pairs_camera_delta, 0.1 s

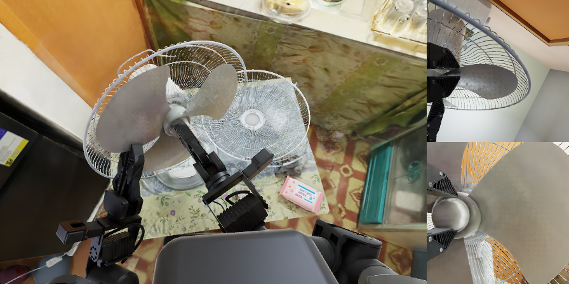R -78 -28 570, -56 -71 43, 11 45 89, 45. L -178 15 527, 24 -96 -14, 77 28 -57, 11. Camera 898, 0 -35 -94

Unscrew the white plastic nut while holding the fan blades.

R: position x=+1 y=-2 z=+0 rotation rx=+15.8 ry=+20.0 rz=-12.3 grip=-12 | L: position x=+0 y=+0 z=+0 rotation rx=+0.0 ry=+0.0 rz=-0.1 grip=-11
